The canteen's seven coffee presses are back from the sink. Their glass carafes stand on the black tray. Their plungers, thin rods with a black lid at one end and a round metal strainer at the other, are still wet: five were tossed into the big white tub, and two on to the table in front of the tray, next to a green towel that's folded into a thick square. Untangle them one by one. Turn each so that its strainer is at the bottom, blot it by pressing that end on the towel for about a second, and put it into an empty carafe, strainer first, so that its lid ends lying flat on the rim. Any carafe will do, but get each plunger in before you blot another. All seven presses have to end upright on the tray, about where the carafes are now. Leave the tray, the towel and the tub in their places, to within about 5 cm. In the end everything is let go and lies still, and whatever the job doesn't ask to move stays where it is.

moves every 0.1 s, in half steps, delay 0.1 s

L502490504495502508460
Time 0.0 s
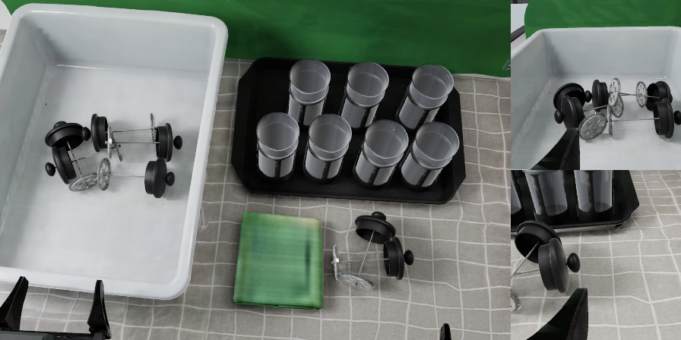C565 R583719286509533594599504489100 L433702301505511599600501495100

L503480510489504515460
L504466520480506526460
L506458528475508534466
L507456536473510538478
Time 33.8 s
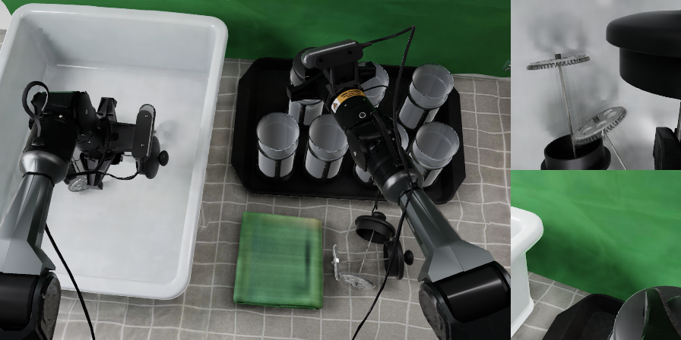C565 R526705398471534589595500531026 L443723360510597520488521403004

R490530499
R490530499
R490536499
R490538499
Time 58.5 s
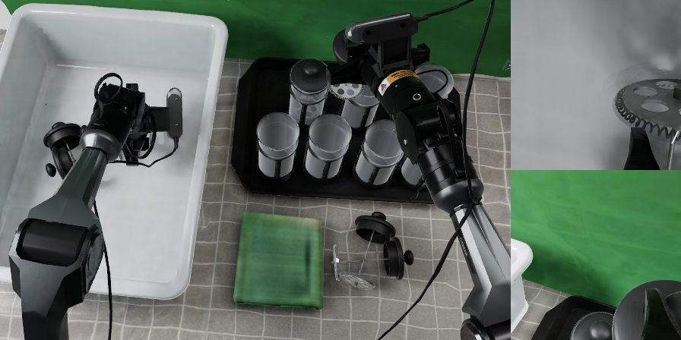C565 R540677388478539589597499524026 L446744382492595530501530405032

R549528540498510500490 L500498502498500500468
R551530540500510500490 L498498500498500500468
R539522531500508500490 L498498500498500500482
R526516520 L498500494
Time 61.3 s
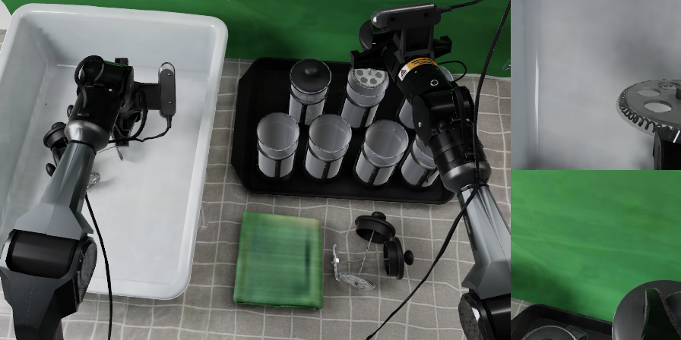C565 R551683395485540591599499517026 L445724382492594534502534406005

L500496500
hold
hold
hold
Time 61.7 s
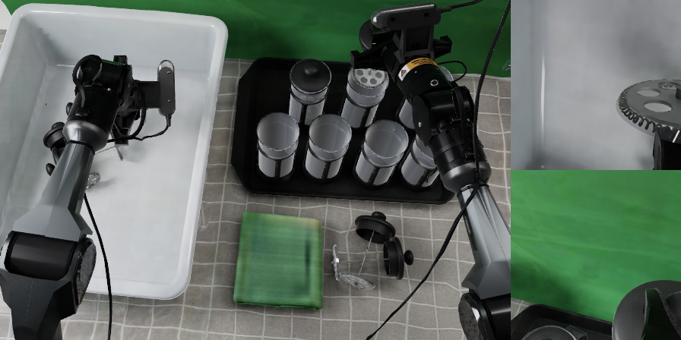C565 R550683395485540591599499517026 L445723382493593535502535406005

R502506500
R502512500
R502516502
R502516502
R502518502
R504518502
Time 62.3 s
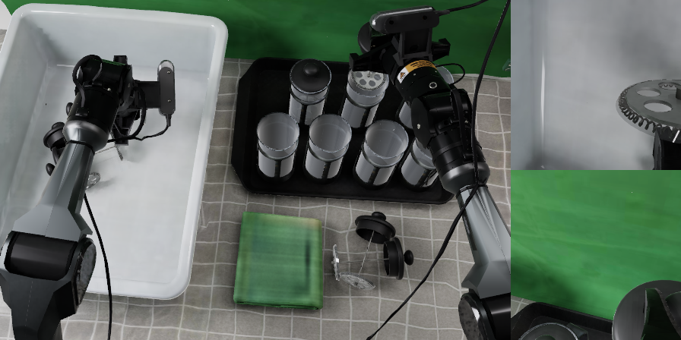C565 R550685396485540590599499517026 L445723382493593535502535406004

R504518500
R504518500
R504518502
R504516502
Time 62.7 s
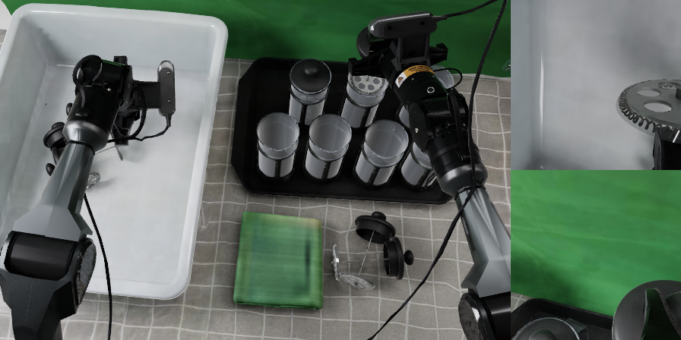C565 R550688395485540590599499517026 L445723382493593535502535406004

R504516502
R504516502
R504520502
R504520500
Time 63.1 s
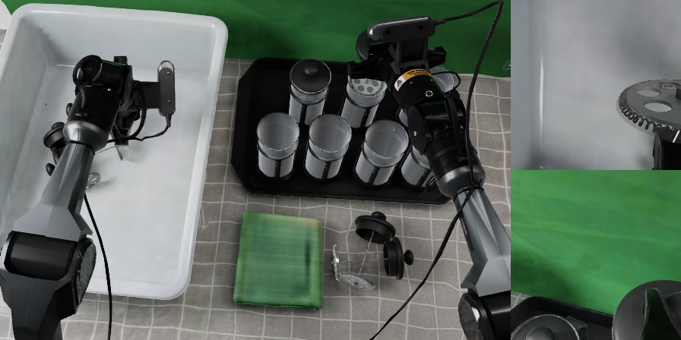C565 R550690396484540590598499517026 L445723382493593535502535406004

R504518500
R504520500
R504518502498502500490
R502518502
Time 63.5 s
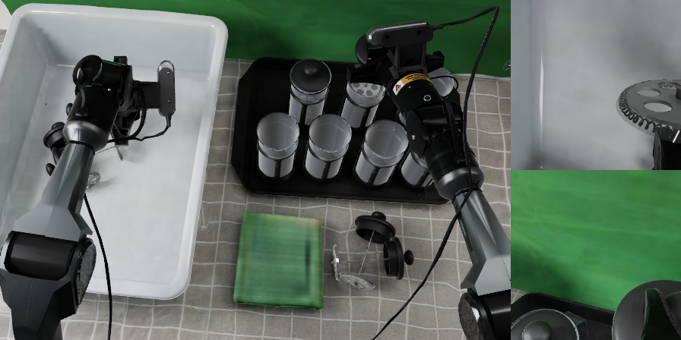C565 R550692395485540590599499517026 L445723382493593535502535406004

R502520500
R502520500
R502520500
R500518500
